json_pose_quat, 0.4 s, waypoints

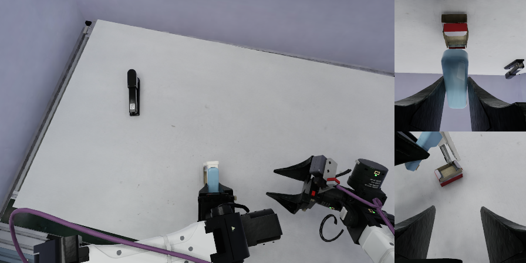R 295 -163 113, 18 96 -19, 96 -22 -16, 65. L 245 -9 110, 39 13 -91, -26 97 3, 28. Camera 151 14 763, 34 7 -94, 21 -98 0
{"right": {"position": [0.295, -0.163, 0.113], "rotation": [0.445, -0.633, -0.440, -0.455], "gripper": 0.065}, "left": {"position": [0.245, -0.009, 0.110], "rotation": [0.204, -0.123, 0.970, 0.042], "gripper": 0.028}}

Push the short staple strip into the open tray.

{"right": {"gripper": 0.066}, "left": {"position": [0.247, -0.012, 0.104], "rotation": [0.303, -0.130, 0.943, 0.042], "gripper": 0.000}}
